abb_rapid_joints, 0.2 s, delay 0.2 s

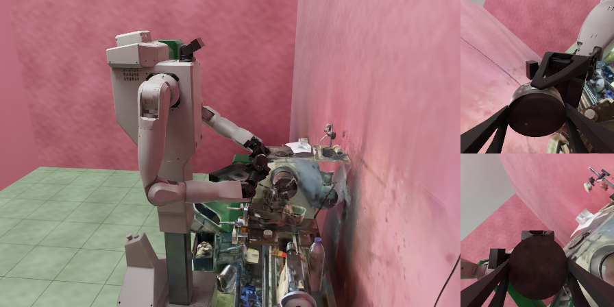R joints 4 -11 26 89 -57 -12 57, 451 86 353, 28 84 47, 74 12 -66, 66. L joints 7 53 -38 -102 0 -45 23, 451 104 358, 16 -99 -2, -65 -9 -75, 66. Torso joints -79. Base. Head 5 60. Camera 500 -1634 1024, -12 93 -34, 99 12 0
T_ROB_R: MoveAbsJ [3.9,-11.2,26.5,89.4,-57.4,-12.2,56.7], vmax, fine, tool0;
T_ROB_R: g_MoveTo 66.1;
T_ROB_L: MoveAbsJ [7.3,53.2,-38.5,-101.6,0.0,-44.7,22.9], vmax, fine, tool0;
T_ROB_L: g_MoveTo 66.1;
Set_torso [-79.4];
Set_base [0.0,0.0,0.0];
Set_head [5.1,60.1];

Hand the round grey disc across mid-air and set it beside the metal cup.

T_ROB_R: MoveAbsJ [3.9,-11.0,26.5,89.1,-56.8,-12.3,56.7], vmax, fine, tool0;
T_ROB_R: g_MoveTo 25.2;
T_ROB_L: MoveAbsJ [7.3,53.3,-38.5,-102.1,0.3,-44.7,22.8], vmax, fine, tool0;
T_ROB_L: g_MoveTo 85.3;
Set_head [5.1,60.2];
